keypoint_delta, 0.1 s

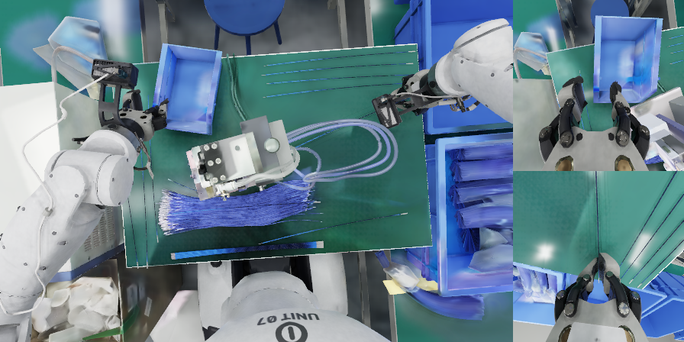R 337 731 165, -16 99 -7, -37 1 93, 1. L -220 649 144, 11 77 63, 99 -5 -12, 44. Camera 750, 0 100 0, 100 0 0

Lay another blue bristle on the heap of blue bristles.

R513492506498500504501500496 L500500500505500500496501501
